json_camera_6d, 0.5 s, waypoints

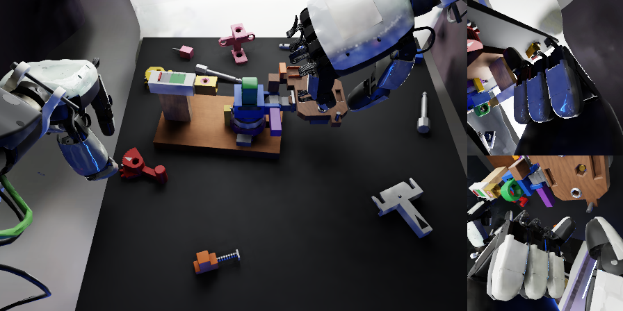R 131 -63 474, 0 89 45, 100 0 1, 13, tips 40 91 66, 43 52 70, 23 74 4, 38 72 -9, 49 71 -26. L -167 -11 506, 62 35 70, -17 -81 56, 45, tips 33 -108 76, 34 -37 78, 17 -76 7, 31 -76 -4, 42 -80 -24. Camera 463, -3 -56 -83
{"right": {"position": [0.131, -0.063, 0.474], "rotation": [-0.012, -0.450, 0.893, 1.000, -0.004, 0.011], "gripper": 0.013, "thumb": [0.040, 0.091, 0.066], "index": [0.043, 0.052, 0.070], "middle": [0.023, 0.074, 0.004], "ring": [0.038, 0.072, -0.009], "little": [0.049, 0.071, -0.026]}, "left": {"position": [-0.167, -0.011, 0.506], "rotation": [-0.767, 0.463, 0.443, -0.168, -0.813, 0.558], "gripper": 0.045, "thumb": [0.033, -0.108, 0.076], "index": [0.034, -0.037, 0.078], "middle": [0.017, -0.076, 0.007], "ring": [0.031, -0.076, -0.004], "little": [0.042, -0.080, -0.024]}}

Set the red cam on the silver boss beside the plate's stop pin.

{"right": {"position": [0.131, -0.063, 0.474], "rotation": [-0.011, -0.450, 0.893, 1.000, -0.004, 0.011], "gripper": 0.019, "thumb": [0.040, 0.091, 0.066], "index": [0.043, 0.052, 0.070], "middle": [0.023, 0.074, 0.005], "ring": [0.038, 0.072, -0.009], "little": [0.049, 0.071, -0.026]}, "left": {"position": [-0.139, 0.005, 0.537], "rotation": [-0.765, 0.465, 0.445, -0.166, -0.811, 0.562], "gripper": 0.052, "thumb": [0.033, -0.107, 0.076], "index": [0.034, -0.037, 0.078], "middle": [0.017, -0.076, 0.007], "ring": [0.031, -0.076, -0.004], "little": [0.042, -0.080, -0.024]}}
